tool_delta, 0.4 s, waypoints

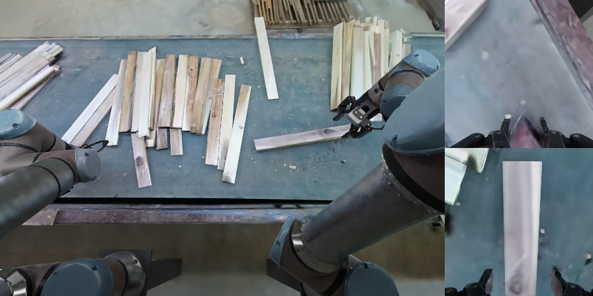R 430 709 421, -23 97 -4, 17 0 -99, 72. L -476 722 258, 0 100 -1, -50 0 -87, 38. Camera 767, -1 90 43, 100 1 0

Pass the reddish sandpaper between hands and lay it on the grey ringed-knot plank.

R498500490500500500501 L499500482500500500463
